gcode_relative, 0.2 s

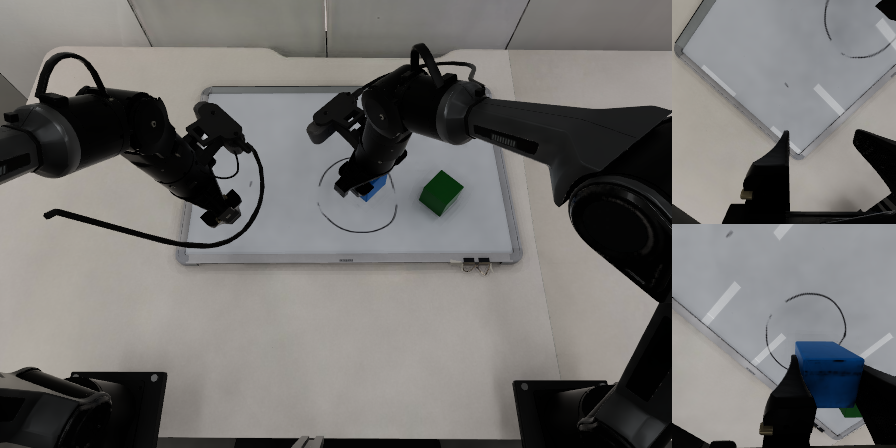R 339 -37 80, 8 8 -99, 73 -69 0, 48. L 287 191 111, 12 -12 -98, -70 -72 0, 80. Camera 16 7 645, 40 1 -92, 1 -100 0

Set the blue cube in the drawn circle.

T1 G91 G1 X-0.1 Y-0.1 Z-17.5 A-0.2 B0.3 C-0.1 S4.5
T2 G91 G1 X0.0 Y0.0 Z0.0 A0.0 B0.0 C0.0 S80.3
